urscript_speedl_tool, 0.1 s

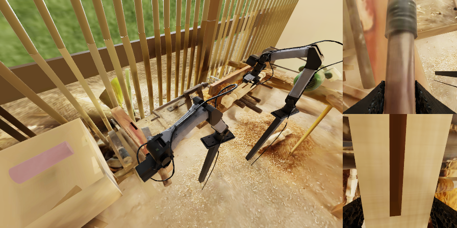R 634 616 985, -12 99 10, -65 -16 74, 73. L -73 628 342, -23 82 52, 91 -1 41, 34. Camera 723, 0 70 72, 100 0 0

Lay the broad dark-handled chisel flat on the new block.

speedl(in_tool([0.000, 0.000, 0.000, 0.00, 0.03, -0.01]), a=5) # right
rq_move(4) # right
speedl(in_tool([0.001, 0.005, 0.000, 0.00, 0.00, 0.00]), a=5) # left
rq_move(114) # left
